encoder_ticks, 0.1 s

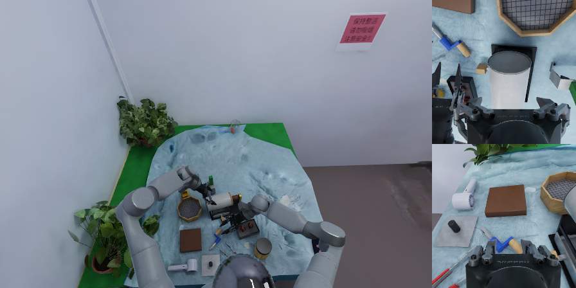R joints -11 52 -52 83 35 -17 -54, 409 20 74, -18 72 -67, 98 10 -15, 46. L joints -38 -65 114 -69 93 -13 -46, 571 56 154, -2 -52 -85, 97 21 -15, 101. Camera -54 47 1345, 67 -1 -75, -5 -100 -2
1927,2645,1453,2996,2448,1849,1432,46,1621,1312,3339,1265,3104,1902,1524,101

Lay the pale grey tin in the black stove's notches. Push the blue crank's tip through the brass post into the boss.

1992,2714,1394,2954,2345,1914,1346,44,1621,1312,3339,1265,3104,1902,1524,102
